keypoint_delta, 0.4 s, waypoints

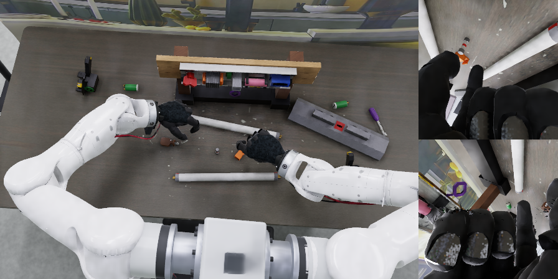R 134 1115 378, -33 93 17, 67 35 -66, 25, tips 4 -139 202, 5 -167 194, 2 -128 109, 15 -127 98, 24 -125 89. L -50 1146 432, 40 69 -61, 67 23 70, 19, tips -10 146 188, -4 166 184, -18 123 105, -6 123 92, 0 126 80. Camera 1253, 1 94 34, 100 -1 0

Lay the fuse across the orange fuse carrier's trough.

R528484506463478500464491496t500500500i500501500 L560523482510498507496510506r500500500
